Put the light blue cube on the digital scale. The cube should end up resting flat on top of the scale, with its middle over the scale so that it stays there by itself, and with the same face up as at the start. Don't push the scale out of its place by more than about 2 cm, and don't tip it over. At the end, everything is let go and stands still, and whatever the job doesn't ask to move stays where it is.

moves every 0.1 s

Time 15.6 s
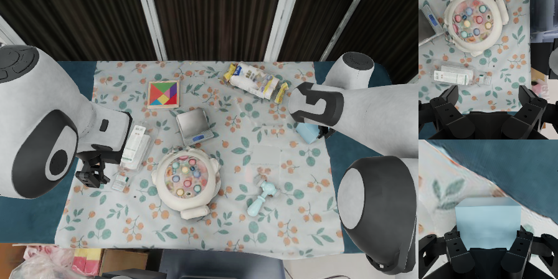C566 R586709351501600497553497415062e564575260 L442644300499600499486499401085e428560183

R487475509503500501490
R476465508
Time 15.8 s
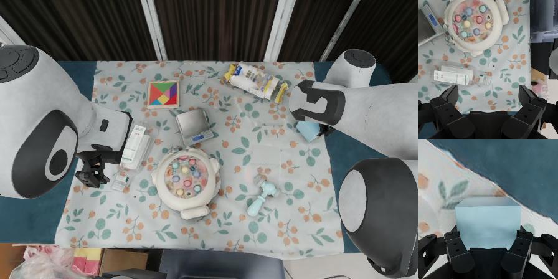C566 R584706352501600499552499415062e563574259 L442644300499600499486499401085e428560183

R463468506
R454475504
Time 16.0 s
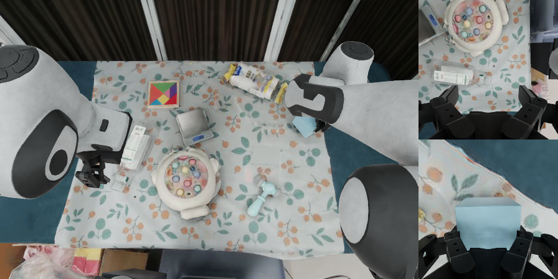C566 R579700354500600500552500415062e562572257 L442644300499600499486499401085e428560183

R453484501
R453493499
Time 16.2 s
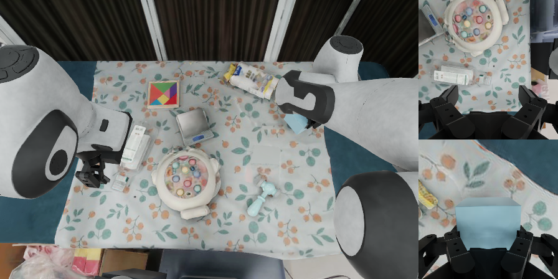C566 R571697355500600500552500415062e559571256 L442644300499600499486499401085e428560183

R455499498
R456501499
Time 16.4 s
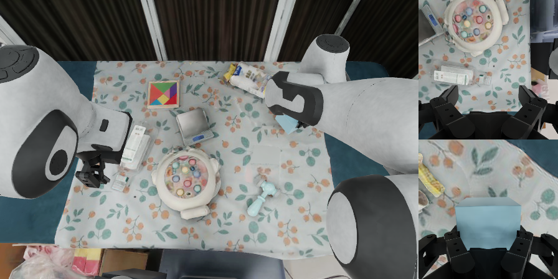C566 R563697355499600500552500415062e557570255 L442644300499600499486499401085e428560183

R456502499
R456501500
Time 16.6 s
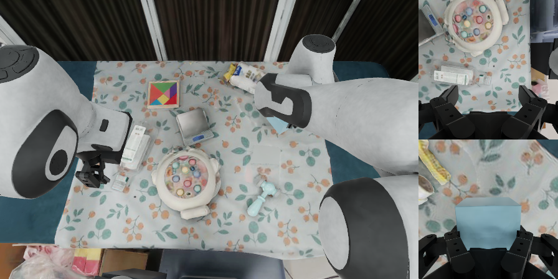C566 R556697355500600500552500415062e555570255 L442644300499600499486499401085e428560183

R457501501
R456501502
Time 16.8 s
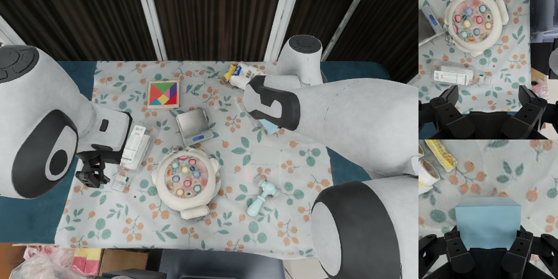C566 R549697355500600500552500415062e552570255 L442644300499600499486499401085e428560183

R456501504
R456501505
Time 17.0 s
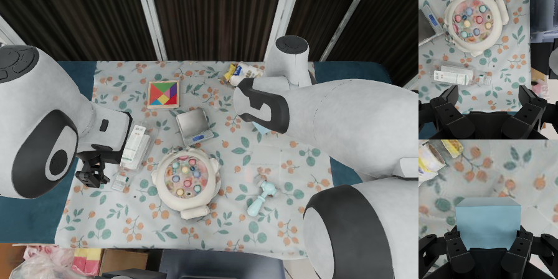C566 R542697355500600500552500415062e550570255 L442644300499600499486499401085e428560183

R456501507
R456502509
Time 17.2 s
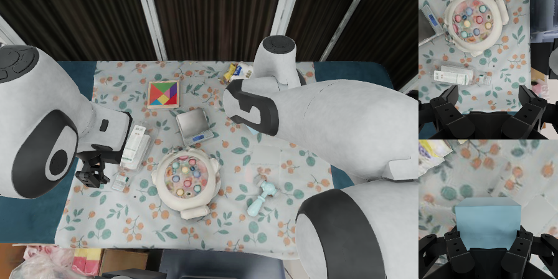C566 R534696355500600500552500415062e548570255 L442644300499600499486499401085e428560183

R456504510
R455506511
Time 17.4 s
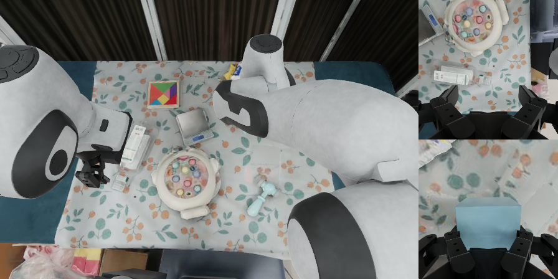C566 R527696355500600500552500415062e546571255 L442644300499600499486499401085e428560183

R454507511
R454507512
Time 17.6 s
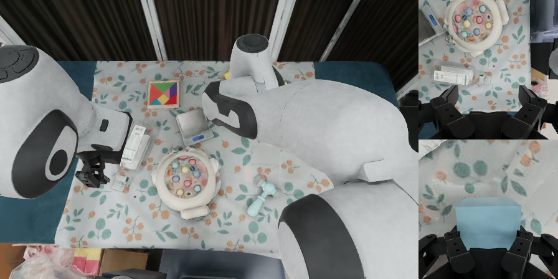C566 R520696355500600500552500415062e544572256 L442644300499600499486499401085e428560183

R454507512
R454507513
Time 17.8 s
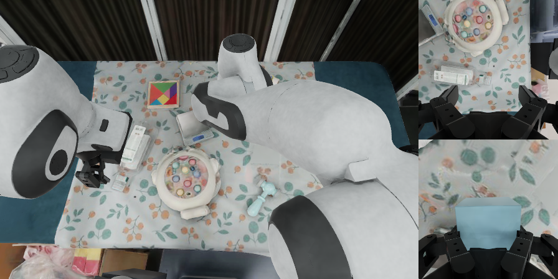C566 R513696355500600500552500415062e541573256 L442644300499600499486499401085e428560183

R454507513
R453508513
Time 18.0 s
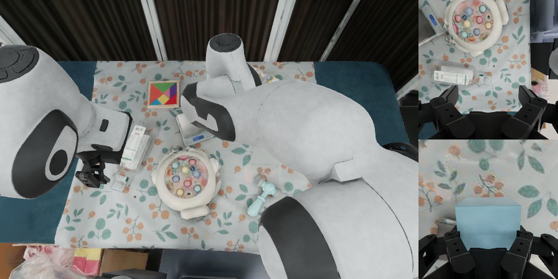C566 R506696356500600500552500415062e539574257 L442644300499600499486499401085e428560183

R453509514
R454509514
